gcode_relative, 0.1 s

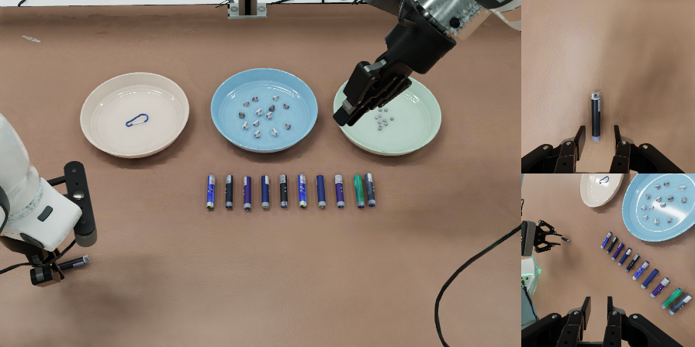R 517 -139 213, -27 59 -76, 47 -61 -64, 25. L 372 306 34, 0 0 -100, -95 -31 0, 40. Camera -8 -2 854, 55 -1 -83, -1 -100 1

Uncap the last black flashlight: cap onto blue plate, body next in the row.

T1 G91 G1 X0.0 Y0.0 Z0.0 A0.0 B0.0 C0.0 S25.0
T2 G91 G1 X0.2 Y-0.1 Z-2.7 A0.0 B0.0 C0.0 S40.1
